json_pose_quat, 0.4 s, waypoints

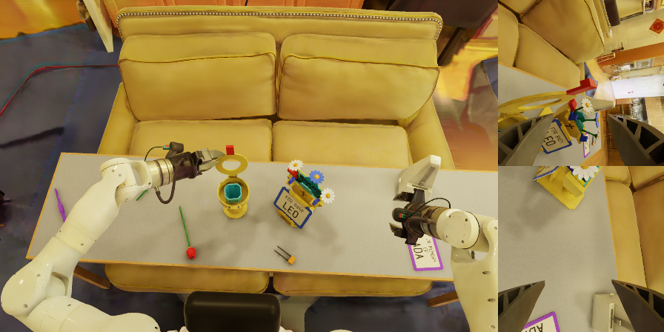R 386 -435 468, 46 21 -87, 89 -15 43, 65. L 527 84 497, 44 -82 -36, -1 -41 91, 55. Camera 12 -34 1450, 46 2 -89, 4 -100 -1
{"right": {"position": [0.386, -0.435, 0.468], "rotation": [0.079, 0.716, 0.648, 0.247], "gripper": 0.065}, "left": {"position": [0.527, 0.084, 0.497], "rotation": [0.530, 0.817, 0.121, 0.194], "gripper": 0.055}}

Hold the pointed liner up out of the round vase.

{"right": {"rotation": [0.078, 0.717, 0.647, 0.247], "gripper": 0.066}, "left": {"position": [0.505, 0.071, 0.461], "rotation": [0.337, 0.921, -0.080, 0.178], "gripper": 0.070}}
